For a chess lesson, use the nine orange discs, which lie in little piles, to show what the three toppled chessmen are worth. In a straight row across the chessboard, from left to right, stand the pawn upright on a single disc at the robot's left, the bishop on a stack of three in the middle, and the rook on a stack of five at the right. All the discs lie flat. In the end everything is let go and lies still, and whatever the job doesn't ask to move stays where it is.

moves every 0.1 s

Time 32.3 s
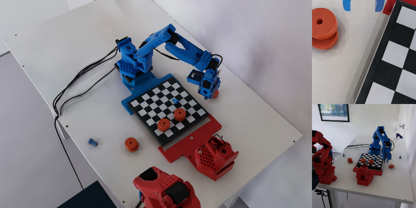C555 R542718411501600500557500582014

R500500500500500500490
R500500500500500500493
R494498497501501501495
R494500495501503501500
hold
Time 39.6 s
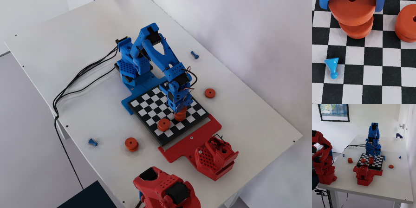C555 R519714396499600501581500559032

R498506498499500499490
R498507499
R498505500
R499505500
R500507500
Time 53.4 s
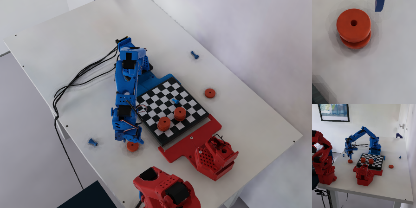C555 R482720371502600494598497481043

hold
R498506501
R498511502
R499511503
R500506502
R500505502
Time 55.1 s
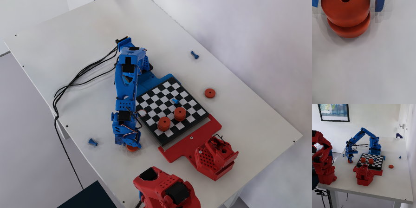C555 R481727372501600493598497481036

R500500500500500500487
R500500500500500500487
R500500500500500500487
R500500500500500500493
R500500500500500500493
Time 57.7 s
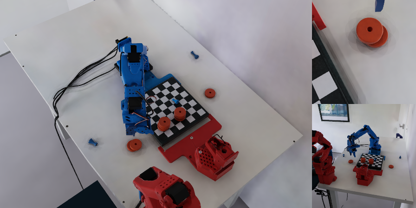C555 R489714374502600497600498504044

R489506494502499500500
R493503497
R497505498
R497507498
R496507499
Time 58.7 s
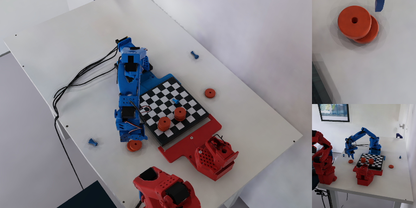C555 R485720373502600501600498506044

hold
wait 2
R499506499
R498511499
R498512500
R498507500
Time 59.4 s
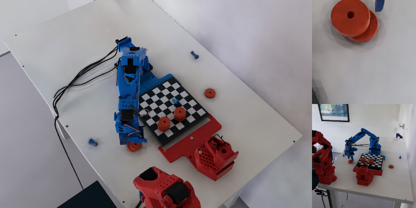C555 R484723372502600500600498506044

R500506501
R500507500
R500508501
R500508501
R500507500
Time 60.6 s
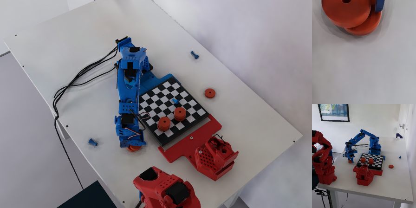C555 R484728372502600500600498506040

R500500500500501500487
R500500500500500500487
R500500500500500500487
R500500500500500500487
R499500500500501500493
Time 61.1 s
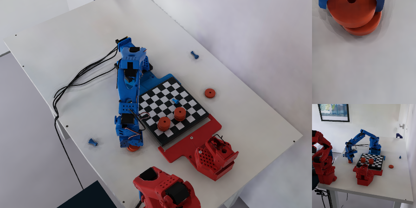C555 R484728372502600500600498506033

R500500500500500500493
R500490501500500500493
R500480500
R513469505501499500490
R526463511501497500490
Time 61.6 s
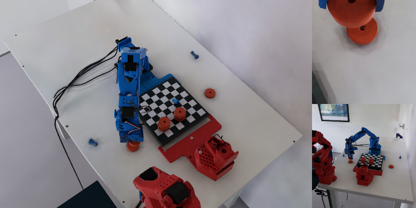C555 R486718373502600498600498506033

R531471514500496500490
R528482516501496500490
R527484516501497500490
R518489511
R515494513501498500490
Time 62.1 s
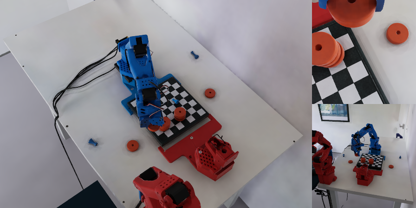C555 R499709379502600498599498511033

R518495516501497500490
R518495514501497500490
R513497512501498500490
R512497510
R507498506
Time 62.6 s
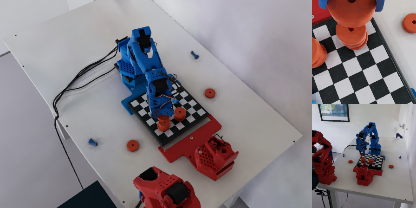C555 R506707386501600501599499515033

R503503503
R501506502
R501507502
R502507502
R502508502
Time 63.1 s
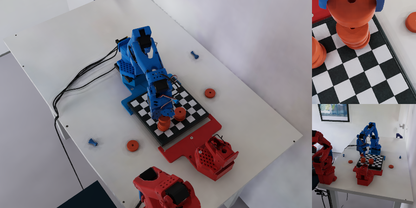C555 R506710386502600498599499515033

R502508502
R501505502
R501502502
R501501502
R501501502
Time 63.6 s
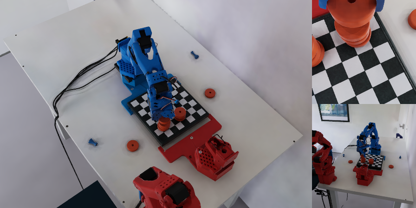C555 R506711386502600499599499515033

hold
R502500501
hold
hold
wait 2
R500504501
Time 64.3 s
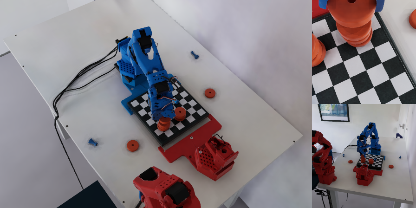C555 R507712386502600499599499515033

R500507502
R499508502501499500490
R500504501
R500504501
R500507501
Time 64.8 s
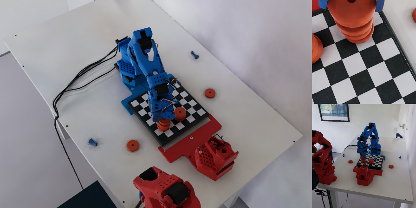C555 R507714387501600499599499515033

R499507501
R500503501
R500501500
hold
hold
hold
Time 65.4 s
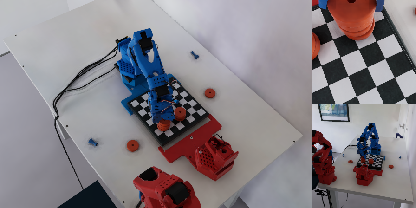C555 R507716387501600500599499515033

R499501500500500500514
R499501500500500500513
R499500500500500500509
R498500499
R498493500
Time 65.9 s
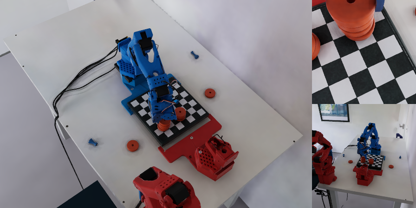C555 R507716387501600499599499515044

R499485500
R489483491500502500500
R479482481499504500500
R483489485499503500500
R482500488500503500500
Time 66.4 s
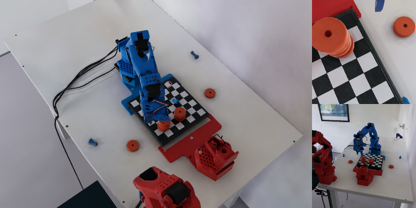C555 R500710381502600499599499511044

R473507486501504500500
R469508483500505500500
R480505489
R482507493500502500500
R481511493500503500500
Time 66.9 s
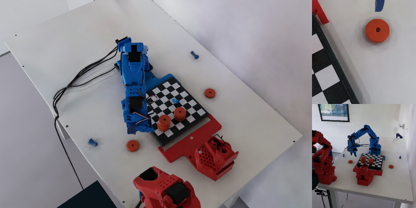C555 R489714375502600500600498506044

R481511494500503500500
R485508494
R487506495499502500500
R492503497
R496504498
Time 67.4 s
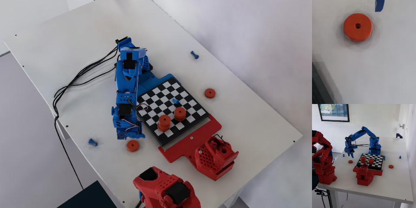C555 R483718374502600501600498502044

R497506499
R497507499
R497506499
R497507500
R497507500
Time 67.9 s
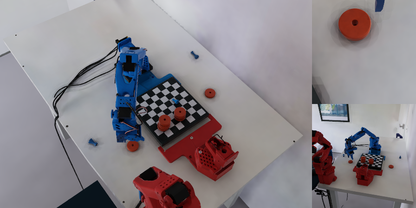C555 R482722373502600500600498502044

R498504499
R498502500
R498500500
R498499499
R498499499
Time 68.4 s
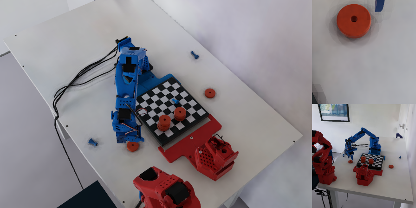C555 R482723373502600501600498502044

R498499499
hold
hold
R500506500
R499510499
R499510498
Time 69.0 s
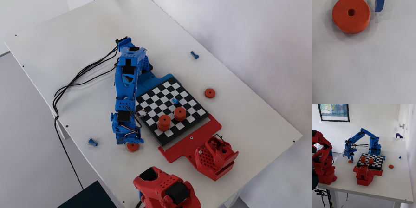C555 R482725373502600502600498502044

R500505498
R500504499
R500506499
R500508499
R500507499
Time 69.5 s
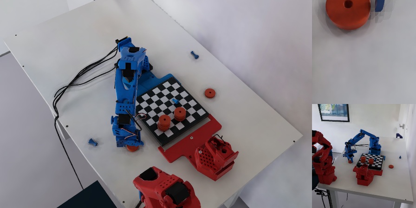C555 R482729373502600501600498502044

R500506499
R500503500
hold
hold
hold
R500500499499501500493
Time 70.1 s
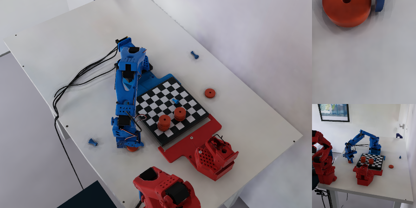C555 R482730373502600501600498502043

R500500499499501500493
R500500499500500500487
R500500500500500500487
R500500500500500500487
R500500500500501500487
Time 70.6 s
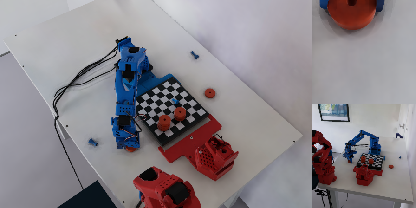C555 R482730372502600500600498502032

R500500500500500500493
R500500500500500500493
R500491500500500500493
R500484500
R506471502500499500490
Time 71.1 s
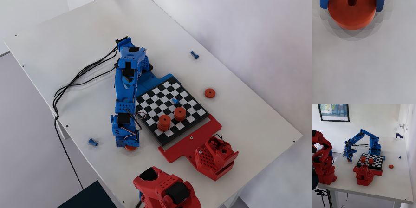C555 R482725372502600499600498502032

R511462504500497500490
R522463508499493500490
R533467513499490500490
R536469517499488500490
R535469519499488500490
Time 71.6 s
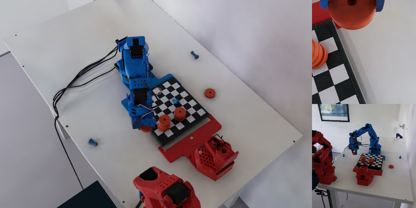C555 R495706378502600496598499519032

R534472522499488500490
R533474524499487500490
R520496517501491500490
R508513507501497500490
R504516504502499501490
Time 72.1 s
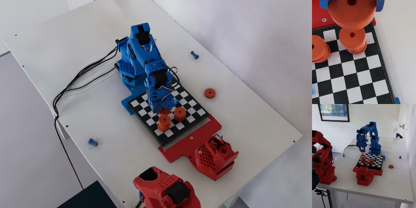C555 R506701386502600496594499533032

R503513504
R503510504502499501490
R502509502
R502509501
R501508501
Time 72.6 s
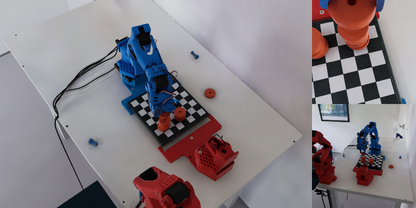C555 R506706386502600498594499534032

R501508501
R501508501
R501507501
R501504501
R501502501
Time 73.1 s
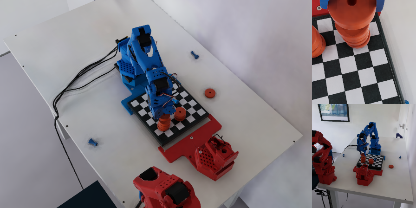C555 R506708386502600498594499534032

hold
R501501502
hold
hold
hold
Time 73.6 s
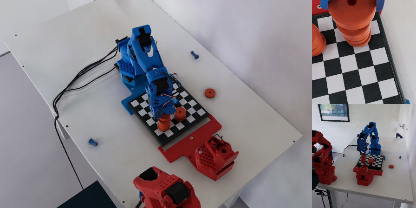C555 R506709387502600498594499534032

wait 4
R500504499501500500490
R501506498
R501506498501499500490
R500506499
R501506498
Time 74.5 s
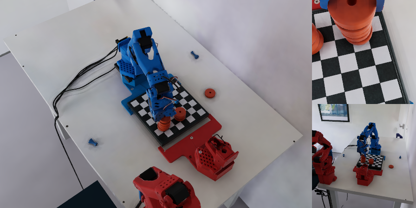C555 R507712386501600500594499534032

R500506499
R500503500
hold
hold
hold
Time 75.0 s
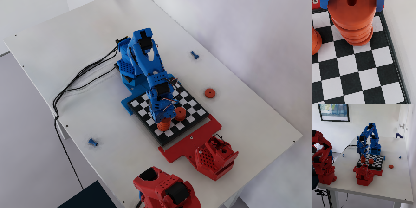C555 R507713386501600499594499534032

R499501500501500500514
R499500500501500500513
R499500500501500500509
R498500499
R498493499
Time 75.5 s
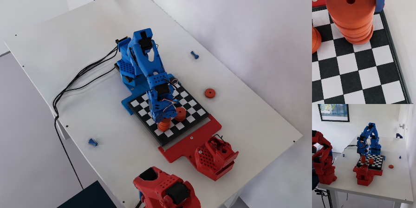C555 R507713386501600500594499534043

R499486500
R511483503499495500500
R524482505498489500500
R529493511499486500500
R529503513499486500500
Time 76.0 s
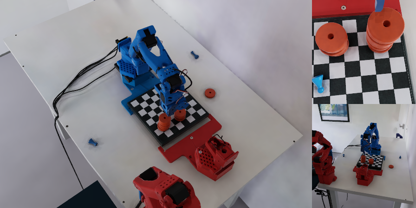C555 R516707390501600500587499550043

R524505511500488500500
R523505513500489500500
R527506516499488500500
R524506515499489500500
R521506515499489500500
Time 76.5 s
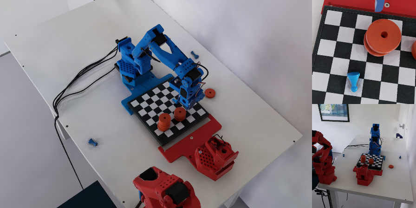C555 R528711399499600501573500568043

R524507520499487500500
R521506519499489500500
R519506520499489500500
R520507523500487500500
R519506522500489500500
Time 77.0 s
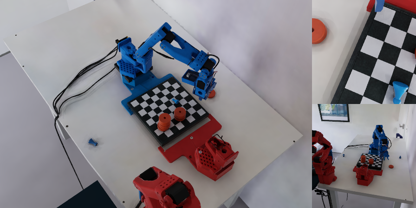C555 R539715411498600501555500584043

R515506519499491499500
R512507518499492499500
R509507516500493500500
R507506513500494500500
R506504509500496500500
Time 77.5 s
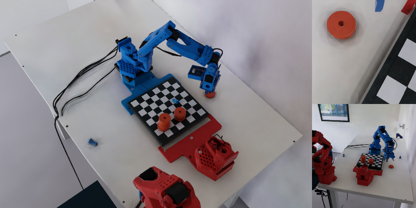C555 R544718419499600500542500591043

R505502505
R503503503
R502505503500499500500
R502506503
R502506502500499499500
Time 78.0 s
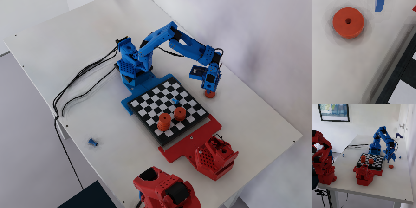C555 R545720421499600500540500591043

R502506503
R502506503500499500500
R501503501
hold
hold
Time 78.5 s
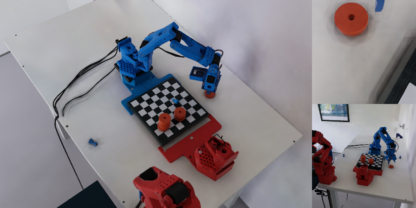C555 R545723422499600500539500592043

hold
R501506499
R502510498
R502511499
R502505499
R501505498
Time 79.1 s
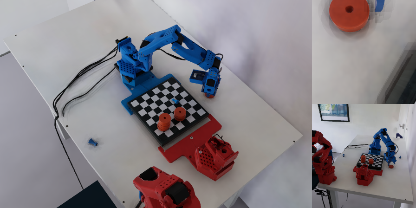C555 R546727422499600500539500592043

R502506499
R501507499
R501506499
R501506499
R501503499
